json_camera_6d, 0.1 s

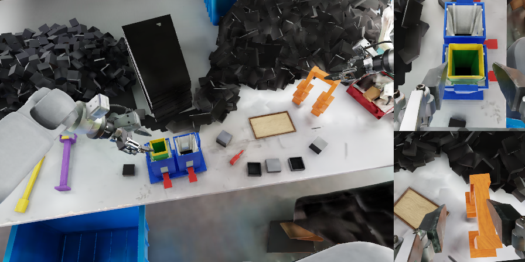R 460 -198 924, -52 2 85, 62 -68 39, 48. L -142 35 812, 60 26 76, 24 84 -49, 51. Camera 941, 0 -49 -87
{"right": {"position": [0.460, -0.198, 0.924], "rotation": [-0.587, -0.733, -0.343, 0.621, -0.680, 0.391], "gripper": 0.048}, "left": {"position": [-0.142, 0.035, 0.812], "rotation": [0.763, -0.474, -0.440, 0.242, 0.840, -0.485], "gripper": 0.051}}

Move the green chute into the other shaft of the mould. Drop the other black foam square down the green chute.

{"right": {"position": [0.399, -0.171, 0.912], "rotation": [-0.610, -0.688, -0.393, 0.534, -0.723, 0.438], "gripper": 0.056}, "left": {"position": [-0.162, 0.024, 0.792], "rotation": [0.797, -0.434, -0.421, 0.207, 0.850, -0.484], "gripper": 0.057}}
